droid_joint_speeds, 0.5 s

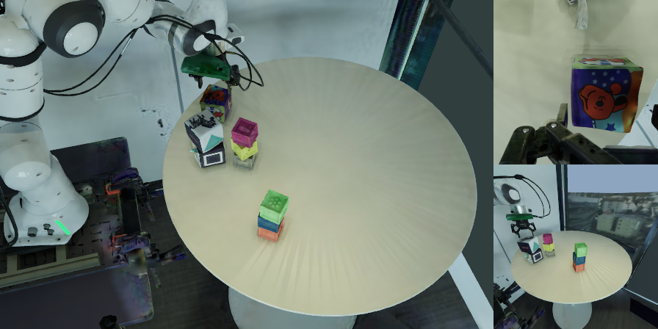R joints 12 17 17 -125 -9 140 -24, 492 270 106, 0 0 -100, -87 49 0, 88. Camera 324 -791 1216, 14 56 -81, 97 -24 0

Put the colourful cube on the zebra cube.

[0.01, 0.00, -0.01, 0.00, 0.00, 0.00, 0.00, 0.00]
